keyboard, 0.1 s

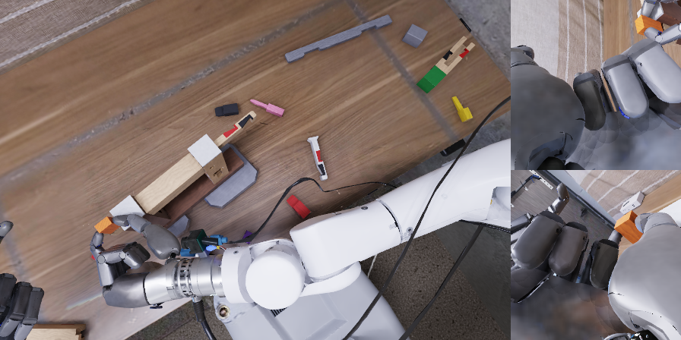R -236 529 22, -68 18 71, 73 8 68, 21, tips -21 -149 233, -17 -174 233, -4 -138 138, 19 -142 130, 32 -145 124. L -311 407 -1, 44 -15 88, -35 88 33, 62, tips -56 133 232, -54 204 232, -18 138 131, 4 142 127, 22 145 123. Camera 768, 0 98 21, 100 0 0

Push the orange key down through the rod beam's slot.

R> f1 x21 L> z2
